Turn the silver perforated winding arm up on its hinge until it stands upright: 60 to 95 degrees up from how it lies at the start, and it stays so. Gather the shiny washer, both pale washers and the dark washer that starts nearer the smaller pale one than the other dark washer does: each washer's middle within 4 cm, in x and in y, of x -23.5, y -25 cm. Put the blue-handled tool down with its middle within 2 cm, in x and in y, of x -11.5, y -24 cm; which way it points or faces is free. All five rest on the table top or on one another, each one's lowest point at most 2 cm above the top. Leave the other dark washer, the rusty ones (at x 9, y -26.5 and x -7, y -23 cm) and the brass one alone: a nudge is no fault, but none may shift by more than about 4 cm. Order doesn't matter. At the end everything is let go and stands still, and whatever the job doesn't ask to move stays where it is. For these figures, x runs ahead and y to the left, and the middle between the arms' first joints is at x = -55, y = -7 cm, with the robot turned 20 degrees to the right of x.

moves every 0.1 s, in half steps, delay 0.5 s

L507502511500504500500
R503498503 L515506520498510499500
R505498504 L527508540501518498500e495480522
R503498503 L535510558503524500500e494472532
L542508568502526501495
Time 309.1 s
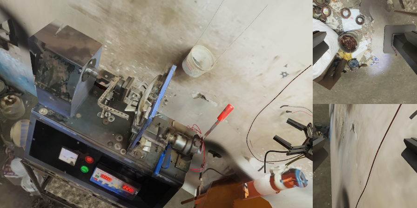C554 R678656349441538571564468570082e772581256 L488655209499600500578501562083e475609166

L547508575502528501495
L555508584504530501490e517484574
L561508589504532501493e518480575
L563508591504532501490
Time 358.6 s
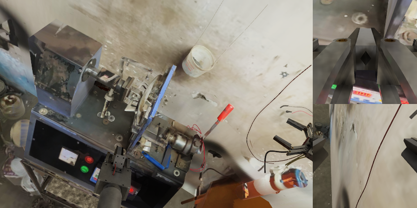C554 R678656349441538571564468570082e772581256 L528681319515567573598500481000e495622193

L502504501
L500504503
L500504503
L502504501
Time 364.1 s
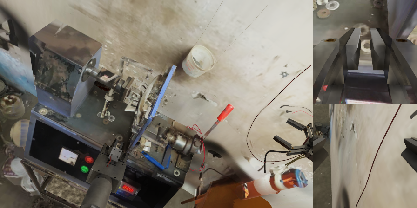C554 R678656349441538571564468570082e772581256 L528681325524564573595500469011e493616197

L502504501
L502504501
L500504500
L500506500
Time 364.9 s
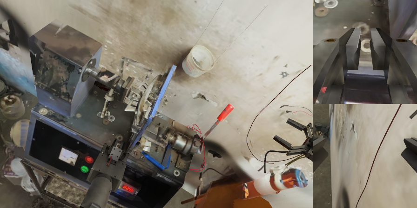C554 R678656349441538571564468570082e772581256 L528683325524564573595500469011e494616198

L500506500
L502506501
L500504500
L500500500
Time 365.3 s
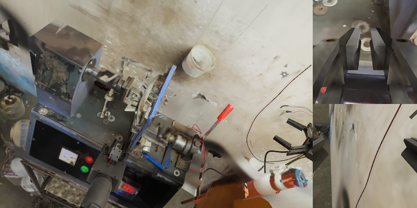C554 R678656349441538571564468570082e772581256 L528683325524563573595500469011e494617198

hold
hold
hold
L500502500500500500495
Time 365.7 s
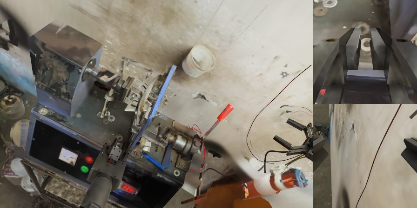C554 R678656349441538571564468570082e772581256 L528683326524563574595500469011e494617198

L500502500500500500495
L501502498500500500495
L498500499500500500495
hold
hold
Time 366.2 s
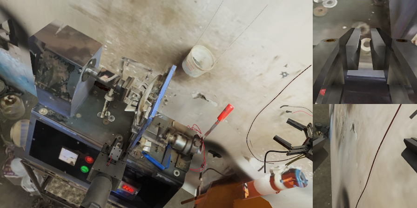C554 R678656349441538571564468570082e772581256 L528683326524563574595500469009e494617198

hold
L501502498500500500507
hold
hold
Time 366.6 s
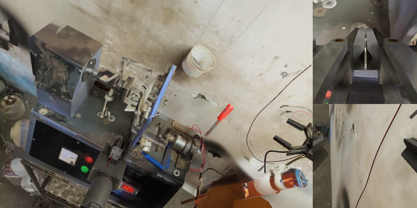C554 R678656349441538571564468570082e772581256 L529683326524563574595500469002e494617198

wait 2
L497494495
L493486489
L489478478500502497500
L489472470
L492472462500504497500
L502476457498506499500
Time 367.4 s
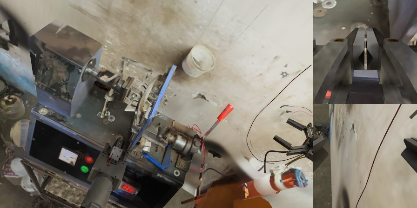C554 R678656349441538571564468570082e772581256 L529683326525563574595500468002e493617197

L523480457497510497500
L545482462497514500500
L568484471499516502500
L584486476500520503500
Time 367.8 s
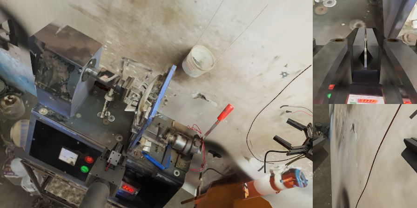C554 R678656349441538571564468570082e772581256 L528679319528563573594499465002e489615193

L596488481500522503500
L604490485500522503500
L604494487502522501500
L604500490502520501500
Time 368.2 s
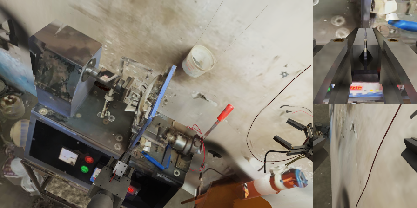C554 R678656349441538571564468570082e772581256 L537675311534564569590497457002e487614190

L597508492502518501500
L592512496502516501500
L572520497499510502500
L559526497499508502500
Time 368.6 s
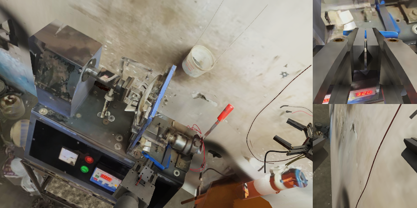C554 R678656349441538571564468570082e772581256 L557674307543565562582499443002e490614195

L538524498
L523518498497504500500
L510510498497502500525
L503500500500500500525e507510498
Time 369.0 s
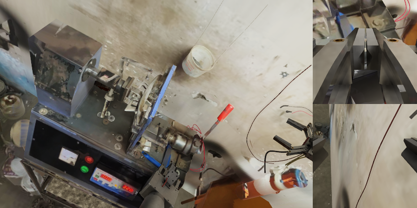C554 R678656349441538571564468570082e772581256 L576676306549566557576500435002e496616201

L502498501500500500516e505510494
hold
hold
hold
